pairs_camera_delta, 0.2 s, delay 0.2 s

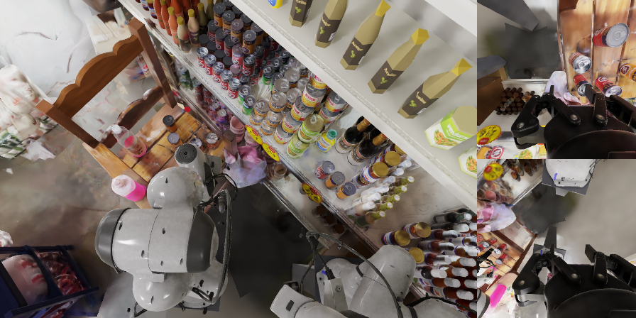R 139 411 792, -9 31 95, 13 95 -30, 72. L -133 67 1194, 8 24 97, -67 -71 23, 72. Camera 1335, 0 -30 -95

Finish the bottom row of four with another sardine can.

R: position x=+0 y=+0 z=+0 rotation rx=-0.1 ry=-0.1 rz=+0.0 grip=-1 | L: position x=-53 y=+0 z=+22 rotation rx=+1.5 ry=-0.7 rz=-4.5 grip=-1
